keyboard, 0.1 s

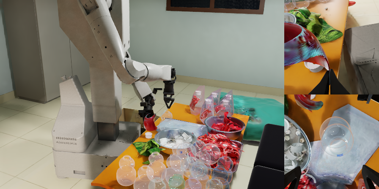R 169 726 1809, 0 100 1, 6 -1 100, 89. L 15 867 1826, -19 37 -91, -96 14 25, 2. Base. Camera 935, 0 34 94, 100 0 0

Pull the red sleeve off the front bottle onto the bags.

R> d2 f2 s15 e4 x4 L> r11 w2 i1 l1 x2
